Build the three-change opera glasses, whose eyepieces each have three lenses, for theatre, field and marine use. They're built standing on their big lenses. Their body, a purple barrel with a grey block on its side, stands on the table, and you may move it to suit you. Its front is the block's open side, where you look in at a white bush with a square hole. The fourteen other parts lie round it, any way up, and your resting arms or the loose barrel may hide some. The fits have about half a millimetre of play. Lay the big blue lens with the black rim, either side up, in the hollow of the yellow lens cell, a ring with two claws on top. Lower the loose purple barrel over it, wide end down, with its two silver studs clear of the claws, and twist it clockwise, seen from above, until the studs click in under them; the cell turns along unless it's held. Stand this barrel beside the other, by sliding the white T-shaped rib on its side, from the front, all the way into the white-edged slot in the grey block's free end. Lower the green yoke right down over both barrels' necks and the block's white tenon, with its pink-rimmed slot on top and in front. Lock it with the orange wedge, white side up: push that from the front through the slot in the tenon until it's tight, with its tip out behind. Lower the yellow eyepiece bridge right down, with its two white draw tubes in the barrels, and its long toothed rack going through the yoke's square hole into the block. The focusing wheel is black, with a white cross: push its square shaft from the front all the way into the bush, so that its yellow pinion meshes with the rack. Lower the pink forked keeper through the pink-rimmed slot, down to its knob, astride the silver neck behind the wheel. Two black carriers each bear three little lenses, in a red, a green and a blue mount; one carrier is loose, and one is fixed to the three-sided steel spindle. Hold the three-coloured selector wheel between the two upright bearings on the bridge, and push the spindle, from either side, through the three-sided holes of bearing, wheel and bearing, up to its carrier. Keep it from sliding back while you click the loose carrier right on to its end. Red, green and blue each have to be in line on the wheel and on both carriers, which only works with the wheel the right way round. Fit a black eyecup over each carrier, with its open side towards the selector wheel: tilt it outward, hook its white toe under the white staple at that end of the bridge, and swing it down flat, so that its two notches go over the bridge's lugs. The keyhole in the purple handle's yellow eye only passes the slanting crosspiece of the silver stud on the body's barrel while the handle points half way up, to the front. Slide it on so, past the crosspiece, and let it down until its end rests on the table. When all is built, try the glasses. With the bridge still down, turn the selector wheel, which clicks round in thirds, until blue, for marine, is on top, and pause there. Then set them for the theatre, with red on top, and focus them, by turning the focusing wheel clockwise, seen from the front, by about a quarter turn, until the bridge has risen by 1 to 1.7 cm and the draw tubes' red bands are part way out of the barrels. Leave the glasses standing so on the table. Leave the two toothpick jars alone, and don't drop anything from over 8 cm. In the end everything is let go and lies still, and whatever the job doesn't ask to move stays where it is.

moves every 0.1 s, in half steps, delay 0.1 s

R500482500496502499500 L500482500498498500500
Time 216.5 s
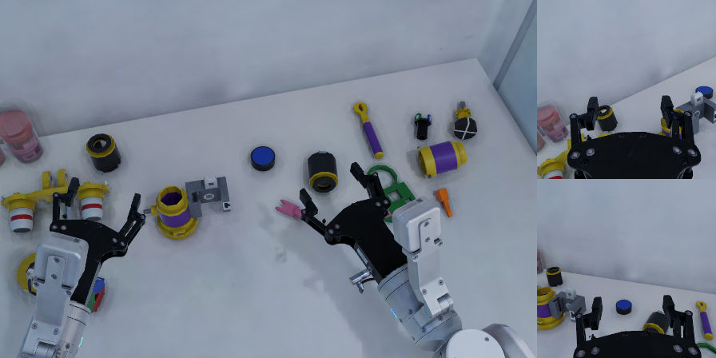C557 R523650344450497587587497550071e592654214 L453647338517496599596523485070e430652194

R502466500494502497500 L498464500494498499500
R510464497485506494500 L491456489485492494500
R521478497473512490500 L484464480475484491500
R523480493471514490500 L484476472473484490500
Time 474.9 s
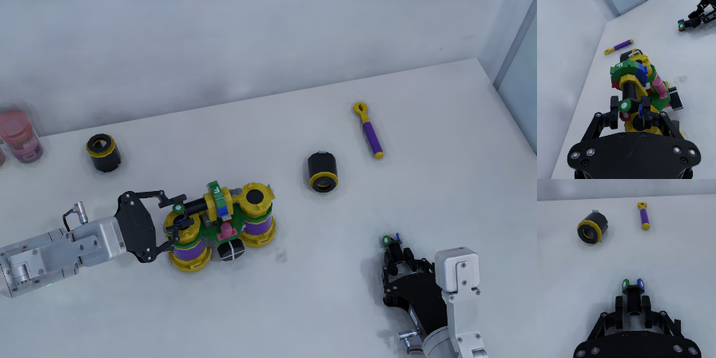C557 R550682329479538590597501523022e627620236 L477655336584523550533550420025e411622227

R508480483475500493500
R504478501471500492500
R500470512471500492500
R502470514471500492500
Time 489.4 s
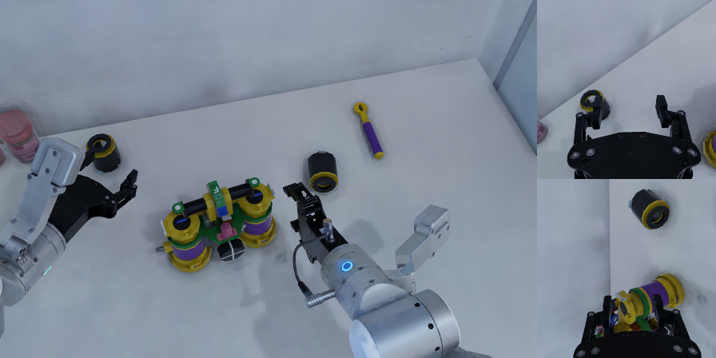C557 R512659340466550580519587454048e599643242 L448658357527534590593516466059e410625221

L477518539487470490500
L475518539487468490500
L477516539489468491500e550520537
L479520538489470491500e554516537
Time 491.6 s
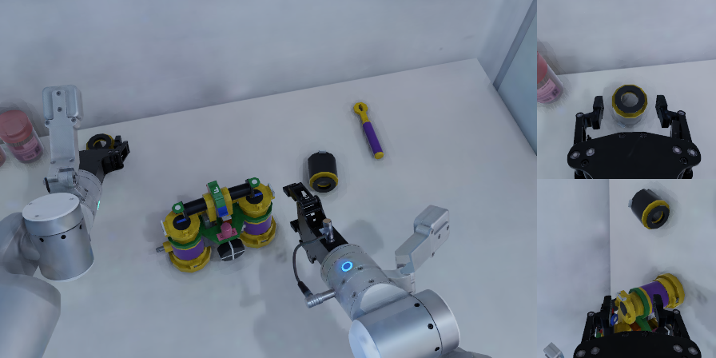C557 R512659340466550580519587454048e599643242 L437672374487551585599500515059e434628240

L500524512500498500500
L501518510
L501514510
L499512508
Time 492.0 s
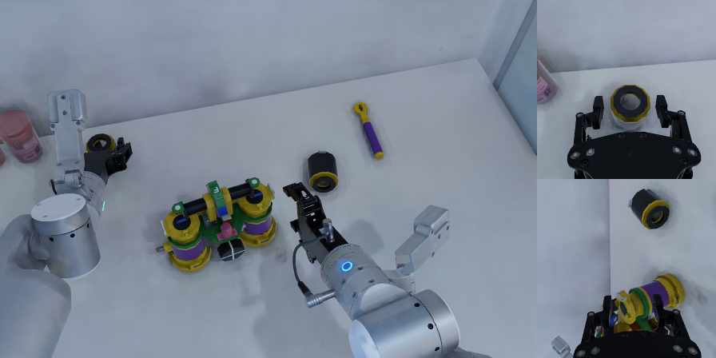C557 R512659340466550580519587454048e599643242 L437676377487551585599499516059e437627242

L499510506
L501510506
L501508506
L501506506
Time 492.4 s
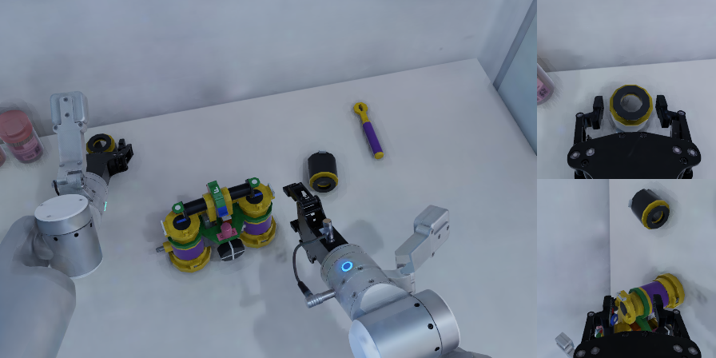C557 R512659340466550580519587454048e599643242 L437678378486551585599499516059e440626244

L499506506
L501504504500500500460
L502500502500500500460
L502498500500502500460
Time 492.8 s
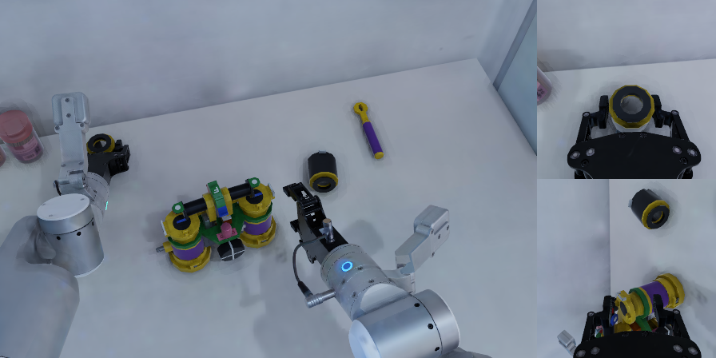C557 R512659340466550580519587454048e599643242 L437679378486551585599499516044e441625245

L500498500500502500460
L500498500502500502460
L502498500502500502460
hold
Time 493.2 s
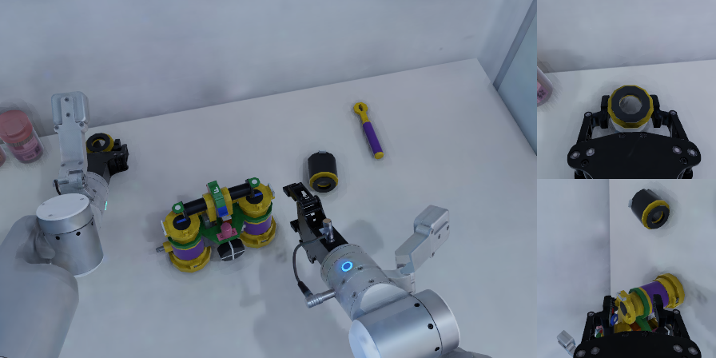C557 R512659340466550580519587454048e599643242 L436679378486551585599500516044e441625245

hold
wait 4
L500480500500502498490
L500458498500504498490
L516434482504516497490
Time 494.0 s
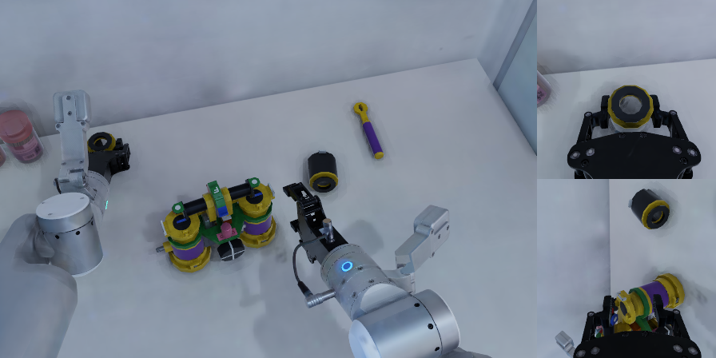C557 R512659340466550580519587454048e599643242 L438673378490551586599499512044e435626241

L535422462509528493490
L548428444509534491490
L555436433509536493490
L560440427509536493490
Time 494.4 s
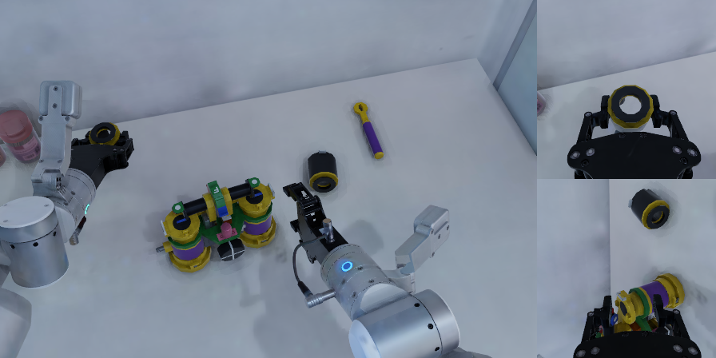C557 R512659340466550580519587454048e599643242 L449659366514545588599494487044e421628231

L560442427507536491490
L560442427507536491490
L560442427509534493490
L560444427509534493490
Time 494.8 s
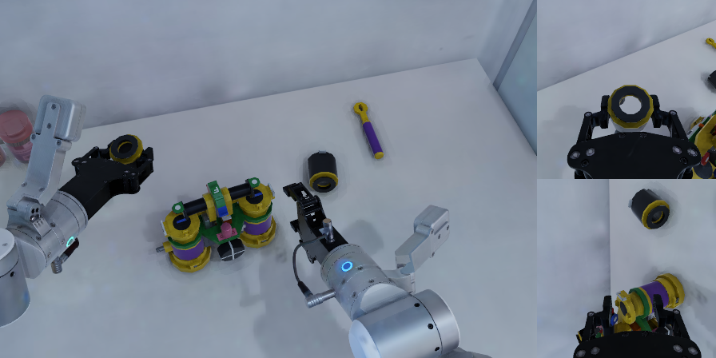C557 R512659340466550580519587454048e599643242 L461648353537539584593490464044e412627222

L562442427507536493490
L545460445505526495490
L529478463504516497490e492504481
L522488473503512496490e498506486
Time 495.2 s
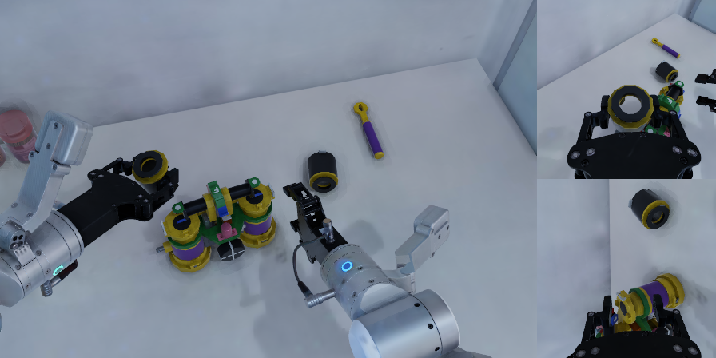C557 R512659340466550580519587454048e599643242 L472640341555534576583488445044e407626216

L517492478503508496490
L512494485502506498490
L509502489500506498490
L505508495
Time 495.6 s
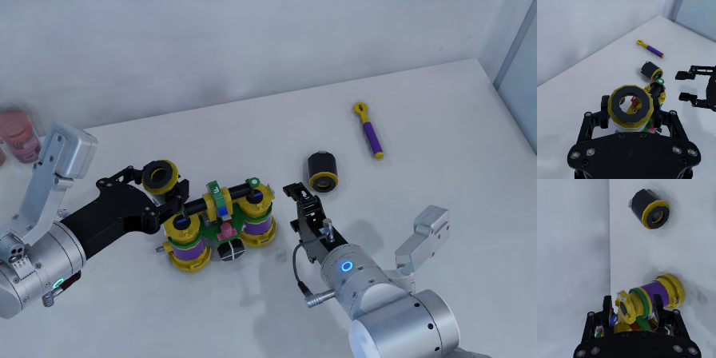C557 R512659340466550580519587454048e599643242 L474639338559532574580488441044e406626214

L503514496500504498490
L503516496
L501518496500504500490
L501512496
